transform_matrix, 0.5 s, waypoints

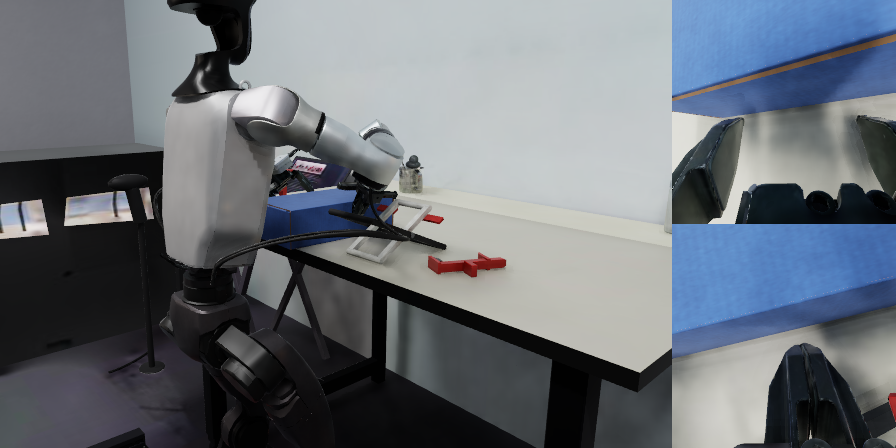R 299 -9 57, 7 57 -82, 97 -23 -7, 0. L 307 199 50, 35 -65 -68, -87 5 -49, 70. Camera -491 -902 317, 62 75 -23, 77 -64 0
right matrix: 0.224 0.972 0.073 0.299 0.791 -0.225 0.568 -0.009 0.569 -0.070 -0.820 0.057; gripper: 0.000
left matrix: -0.351 -0.869 0.348 0.307 -0.759 0.047 -0.649 0.199 0.548 -0.492 -0.677 0.050; gripper: 0.070

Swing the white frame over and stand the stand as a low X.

right matrix: 0.206 0.973 0.101 0.305 0.793 -0.226 0.566 -0.006 0.573 -0.037 -0.818 0.060
left matrix: -0.351 -0.869 0.348 0.307 -0.759 0.047 -0.649 0.199 0.548 -0.492 -0.676 0.050
